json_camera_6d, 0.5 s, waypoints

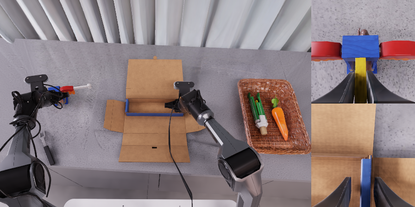R 116 15 945, -1 12 99, 100 1 1, 25. L -419 -26 886, -13 -8 99, 98 -19 11, 12. Camera 854, 0 -49 -87
{"right": {"position": [0.116, 0.015, 0.945], "rotation": [0.013, -0.993, 0.117, 1.000, 0.014, 0.013], "gripper": 0.025}, "left": {"position": [-0.419, -0.026, 0.886], "rotation": [-0.176, -0.979, -0.105, 0.976, -0.187, 0.112], "gripper": 0.012}}

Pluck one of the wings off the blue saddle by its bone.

{"right": {"position": [0.109, -0.015, 0.889], "rotation": [0.052, -0.999, -0.003, 0.997, 0.052, 0.058], "gripper": 0.040}, "left": {"position": [-0.418, -0.048, 0.842], "rotation": [-0.169, -0.980, -0.104, 0.977, -0.181, 0.114], "gripper": 0.000}}
